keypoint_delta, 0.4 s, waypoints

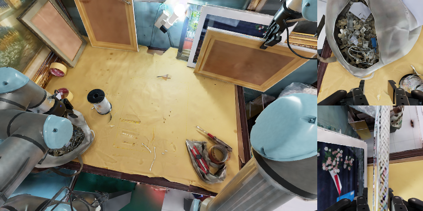R 466 446 543, 4 99 13, -31 14 -94, 33. L -373 607 237, 6 100 3, -14 -2 99, 44. Camera 776, 0 89 46, 100 0 0

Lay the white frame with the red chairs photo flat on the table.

R470499503498501491501498500 L427578467491502497482499487
